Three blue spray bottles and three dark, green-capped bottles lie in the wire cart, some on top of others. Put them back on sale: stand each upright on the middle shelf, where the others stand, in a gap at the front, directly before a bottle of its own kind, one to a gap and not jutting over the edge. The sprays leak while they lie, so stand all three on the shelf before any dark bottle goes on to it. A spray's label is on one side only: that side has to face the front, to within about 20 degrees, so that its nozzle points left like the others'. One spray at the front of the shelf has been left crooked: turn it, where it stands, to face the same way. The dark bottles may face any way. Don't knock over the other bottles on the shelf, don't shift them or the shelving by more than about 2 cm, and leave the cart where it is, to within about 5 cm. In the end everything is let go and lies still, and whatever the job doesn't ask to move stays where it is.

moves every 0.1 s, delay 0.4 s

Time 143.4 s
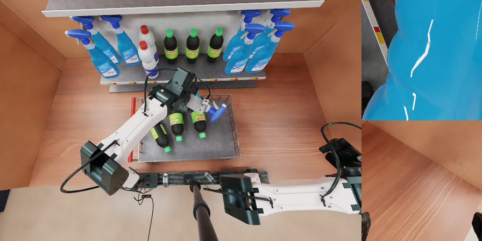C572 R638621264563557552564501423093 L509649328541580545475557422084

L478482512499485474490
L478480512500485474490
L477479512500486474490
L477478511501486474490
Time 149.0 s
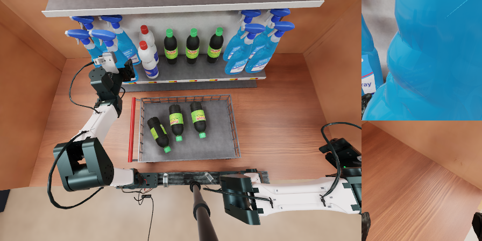C572 R638621264563557552564501423093 L433634366504517598599486499084

L501500513
L501501511
L501502509501498500490
L502504506
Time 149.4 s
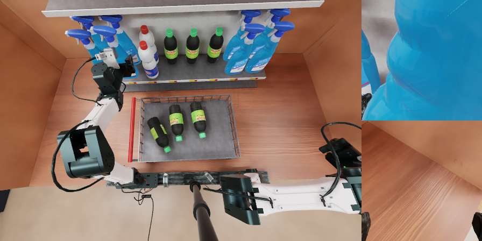C572 R638621264563557552564501423093 L433635372503516599599487499084

L502507503
L502508501
L502507500
L502507499
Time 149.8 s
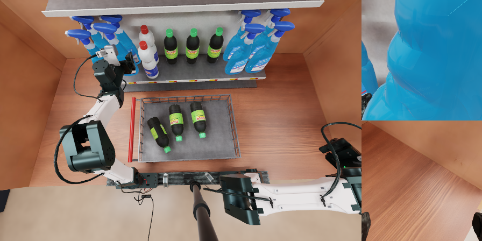C572 R638621264563557552564501423093 L432636375502515599599487500084

L502507499
L502508499
L502508499
L502508499
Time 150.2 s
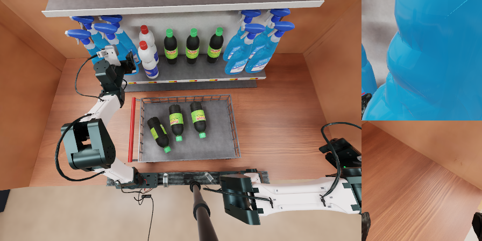C572 R638621264563557552564501423093 L432636375502514599599487500084

L502507499
L502507498
L501507498
L500507498
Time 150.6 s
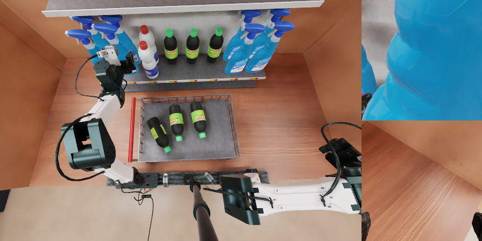C572 R638621264563557552564501423093 L432636375501514599599487500084

L500507498
L500507498
L500506498
L500504499
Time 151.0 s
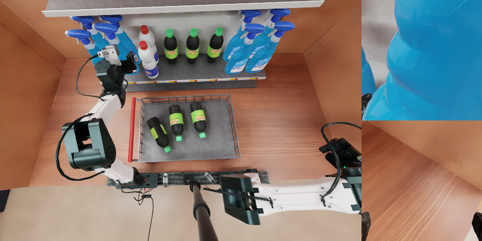C572 R638621264563557552564501423093 L433636375501513599599487501084

hold
hold
hold
L501504501
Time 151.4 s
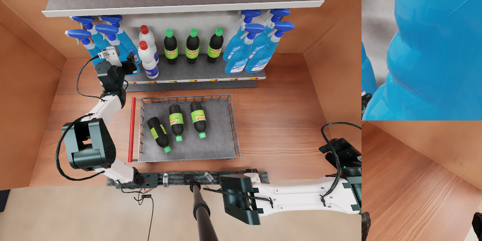C572 R638621264563557552564501423093 L433638375501515599599487501084

L501508502
L501511502
L501509501
L501508500
L501505500
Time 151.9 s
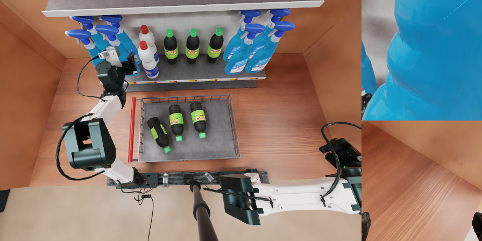C572 R638621264563557552564501423093 L433638375501514599599487501084

L501506501
L501508501
L501507500
L501505499
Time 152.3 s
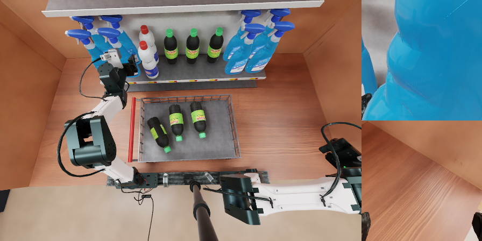C572 R638621264563557552564501423093 L433641375501515599599487501084

L501505500
L501505500
L501506500
L501505500
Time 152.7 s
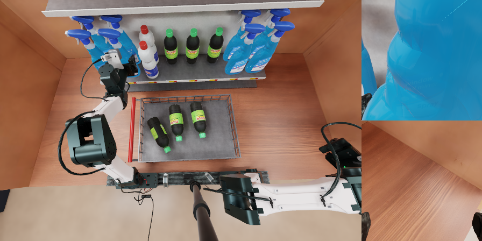C572 R638621264563557552564501423093 L433642376501514599599487501084

L501505500499501500514
L501505500499501500509
L501505500499500500508
L500511499496500500500
L500511499496500500500
L500510499497500500500
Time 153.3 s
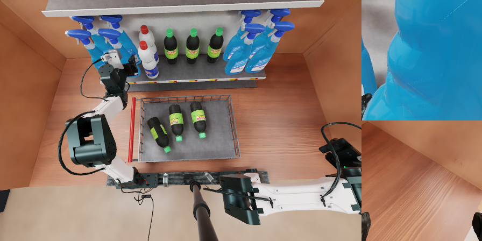C572 R638621264563557552564501423093 L433640376501511599599487501092

L500507499
L500507499
L500506499
L500506499
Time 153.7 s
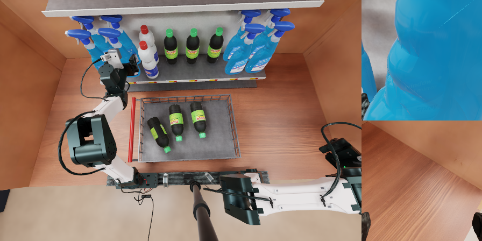C572 R638621264563557552564501423093 L433641376501512599599487501092

L500506499
L500505500
L500504500
L500503500
L500503500
L500502501
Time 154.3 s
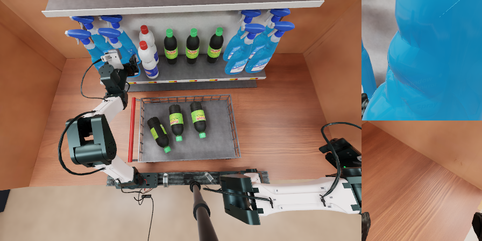C572 R638621264563557552564501423093 L433642375501513599599487501092

hold
hold
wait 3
L500494499
L500490498
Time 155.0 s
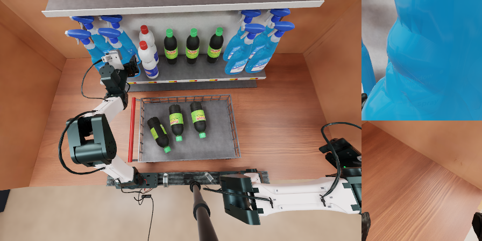C572 R638621264563557552564501423093 L433643375501514599599487501092

L500481492
L499471487502499500500
L499461474504497501500
L499453464506496501500
L498459469507496501500
L505469468501497500495
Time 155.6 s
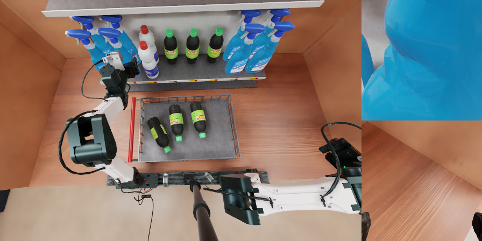C572 R638621264563557552564501423093 L433645373501520598599487502092

L512482465493498499495
L512482472495498499500
L515479478495498499500
L519491479488498499500
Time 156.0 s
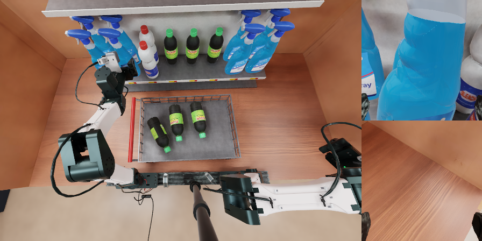C572 R638621264563557552564501423093 L434637365499519598599487504090

L525495479485498498500
L525482483488498498500
L523473486491498498500
L522473486491497498500
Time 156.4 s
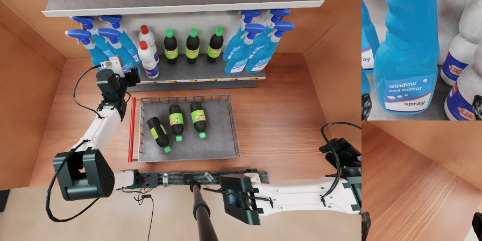C572 R638621264563557552564501423093 L441643354500541591599487506088

L523477485490497497500
L524480485489497497500
L525483486488496497500
L526489487487496497500
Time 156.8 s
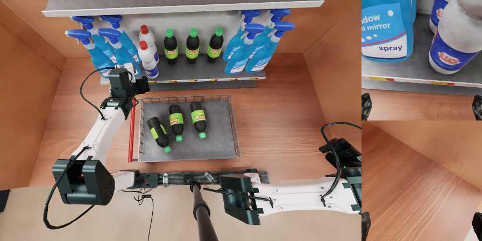C572 R638621264563557552564501423093 L453650344503567574599489506088

L527497488485495497500
L527501487484495497500
L528501487485495498500
L529500487485494498500
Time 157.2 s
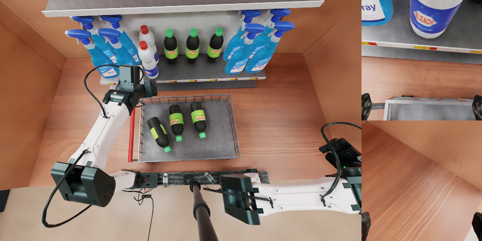C572 R638621264563557552564501423093 L463651335504583556599491507088

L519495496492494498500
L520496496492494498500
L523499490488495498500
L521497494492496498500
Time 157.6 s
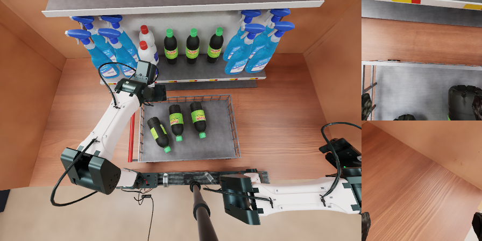C572 R638621264563557552564501423093 L472656327503595532599494509088

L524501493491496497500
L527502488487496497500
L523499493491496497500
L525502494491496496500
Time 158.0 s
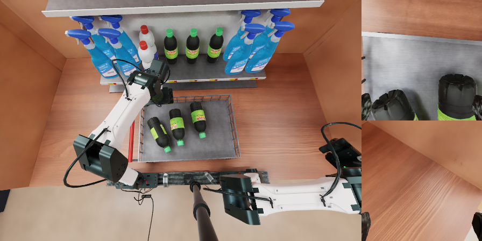C572 R638621264563557552564501423093 L478658322501598518599497511088

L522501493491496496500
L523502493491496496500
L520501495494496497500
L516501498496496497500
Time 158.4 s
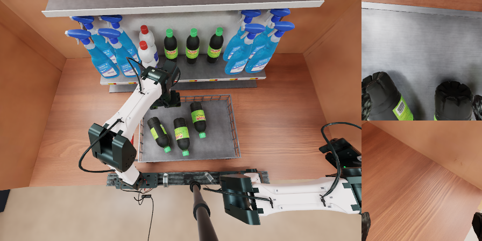C572 R638621264563557552564501423093 L485662317499600501599501512088

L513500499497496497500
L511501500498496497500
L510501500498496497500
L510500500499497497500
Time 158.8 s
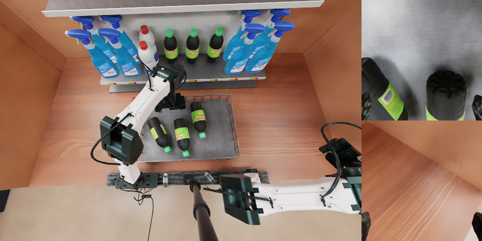C572 R638621264563557552564501423093 L489664314500600492599502513088

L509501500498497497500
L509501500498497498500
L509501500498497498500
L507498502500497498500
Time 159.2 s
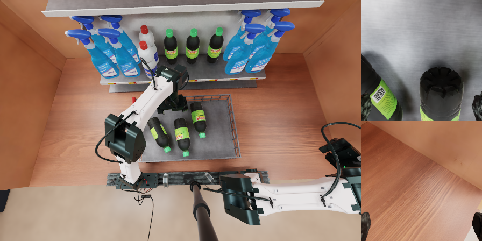C572 R638621264563557552564501423093 L491666312501599487599501514088

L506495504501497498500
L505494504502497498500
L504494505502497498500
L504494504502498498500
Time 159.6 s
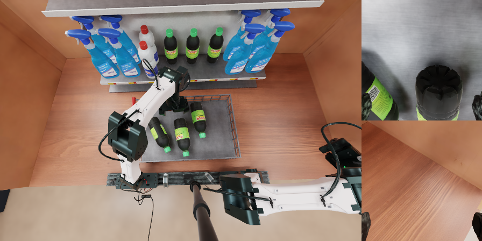C572 R638621264563557552564501423093 L493669311501599484599502514088

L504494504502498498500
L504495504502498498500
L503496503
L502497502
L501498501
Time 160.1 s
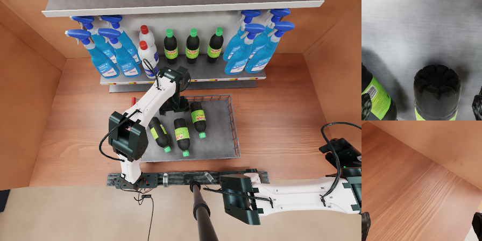C572 R638621264563557552564501423093 L493668311501599484599501515088

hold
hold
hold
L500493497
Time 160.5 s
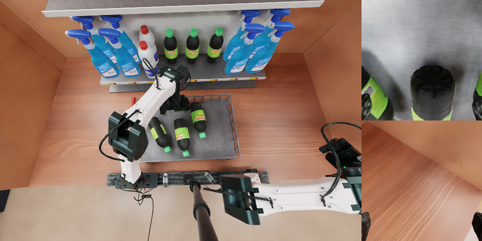C572 R638621264563557552564501423093 L494667312503599485599500517088

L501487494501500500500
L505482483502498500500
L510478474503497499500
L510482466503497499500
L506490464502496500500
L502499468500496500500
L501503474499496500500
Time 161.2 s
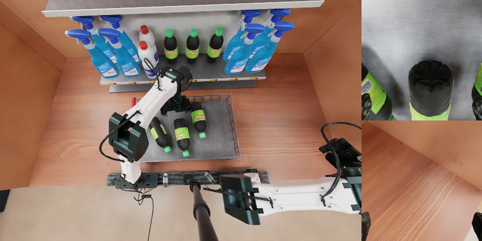C572 R638621264563557552564501423093 L496665309503599486599500517088

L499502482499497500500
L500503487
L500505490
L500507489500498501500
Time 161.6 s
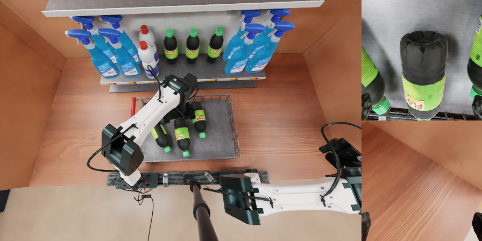C572 R638621264563557552564501423093 L499663298503599486598500519088

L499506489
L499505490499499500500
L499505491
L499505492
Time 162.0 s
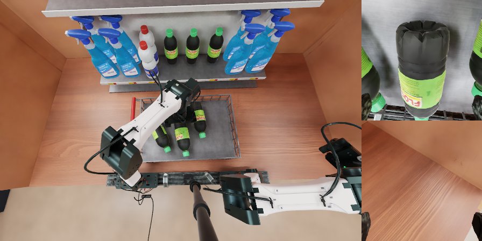C572 R638621264563557552564501423093 L501665296503599486598500520088

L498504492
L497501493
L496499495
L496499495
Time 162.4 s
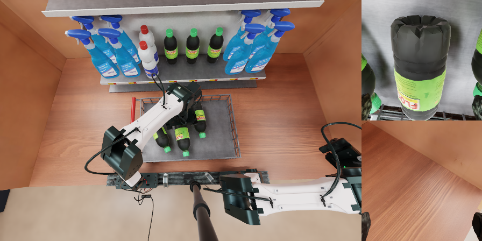C572 R638621264563557552564501423093 L502667294503599485598500521088

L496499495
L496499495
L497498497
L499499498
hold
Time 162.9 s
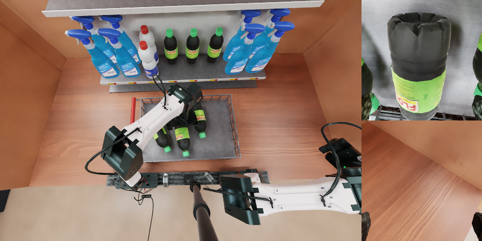C572 R638621264563557552564501423093 L502668293503599485598500521088

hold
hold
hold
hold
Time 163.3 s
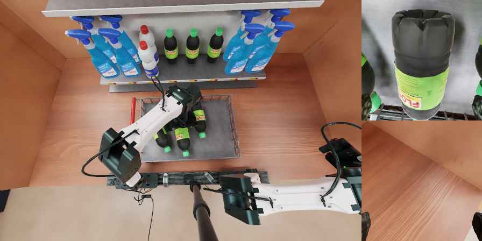C572 R638621264563557552564501423093 L501667293503599485598500521088

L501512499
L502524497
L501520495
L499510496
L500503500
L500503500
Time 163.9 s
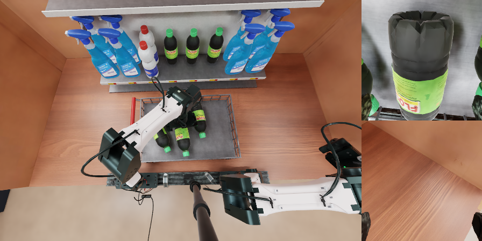C572 R638621264563557552564501423093 L502671292504599487598499521088

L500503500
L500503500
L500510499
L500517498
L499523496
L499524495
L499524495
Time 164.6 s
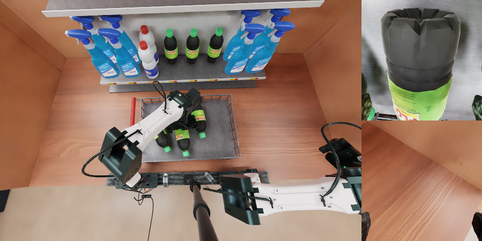C572 R638621264563557552564501423093 L502674292504599487598498521088

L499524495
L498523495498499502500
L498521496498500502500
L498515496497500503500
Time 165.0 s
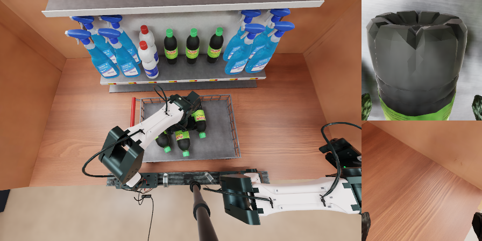C572 R638621264563557552564501423093 L502679292505599488598497521088

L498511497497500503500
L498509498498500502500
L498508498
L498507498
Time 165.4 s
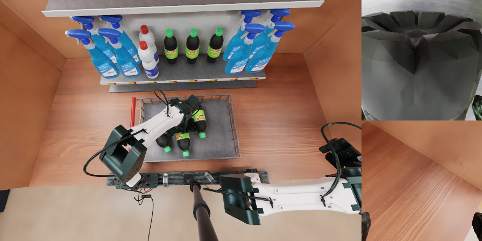C572 R638621264563557552564501423093 L502683291505599488598497521088

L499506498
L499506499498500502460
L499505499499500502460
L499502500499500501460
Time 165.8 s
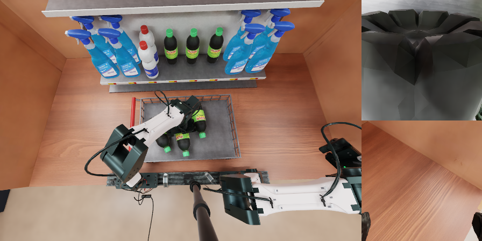C572 R638621264563557552564501423093 L502684290505599488598498521088

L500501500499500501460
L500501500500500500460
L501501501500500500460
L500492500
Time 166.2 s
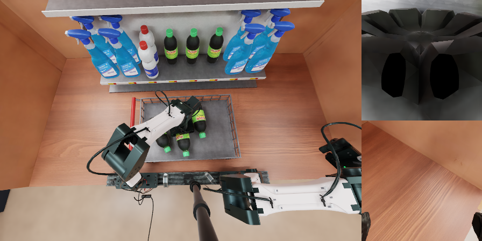C572 R638621264563557552564501423093 L502685290504599487598499521063

L500482500
L501467502
L503452504
L509445511506500495490
L512445514508500493490
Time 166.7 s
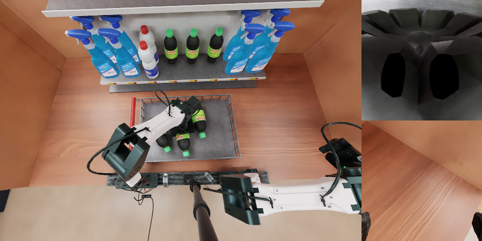C572 R638621264563557552564501423093 L501684289501599483598503521063

L509457511508500493490
L507467509508500493490
L506473507507500494490
L506473506507500494490
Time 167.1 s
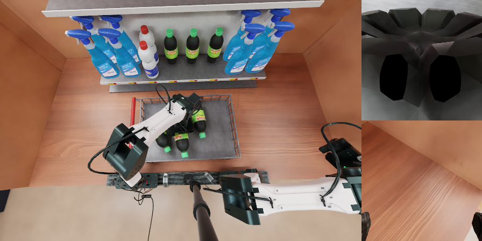C572 R638621264563557552564501423093 L500676288498598480598506521063

L506473507507500494490
L506473507507500494490
L505476507507500494490
L503481504505500495490
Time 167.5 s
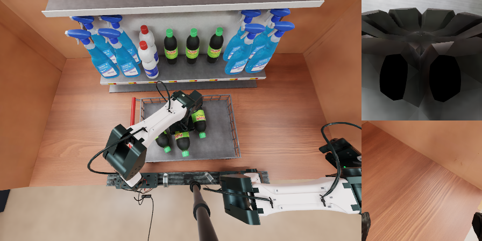C572 R638621264563557552564501423093 L501674289498598480598506521063

L501489502503500497490
L500497500
hold
hold
